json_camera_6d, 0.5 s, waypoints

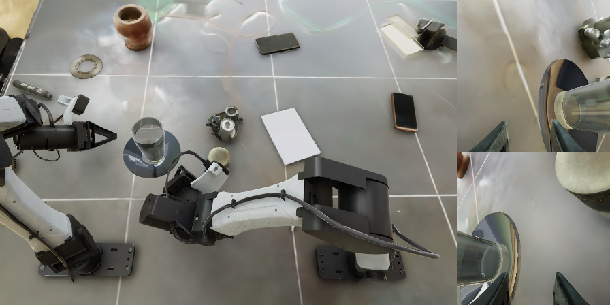R -105 53 719, -20 -51 84, 62 59 51, 33. L -310 -41 757, 74 -5 67, 66 -7 -75, 32. Camera 720, 4 -46 -89
{"right": {"position": [-0.105, 0.053, 0.719], "rotation": [0.756, -0.624, -0.195, 0.622, 0.595, 0.509], "gripper": 0.033}, "left": {"position": [-0.310, -0.041, 0.757], "rotation": [-0.077, -0.997, 0.019, 0.663, -0.065, -0.746], "gripper": 0.032}}

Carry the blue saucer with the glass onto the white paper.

{"right": {"position": [-0.125, 0.037, 0.745], "rotation": [0.756, -0.625, -0.192, 0.622, 0.597, 0.506], "gripper": 0.034}, "left": {"position": [-0.281, -0.035, 0.772], "rotation": [-0.074, -0.997, 0.021, 0.664, -0.065, -0.745], "gripper": 0.032}}
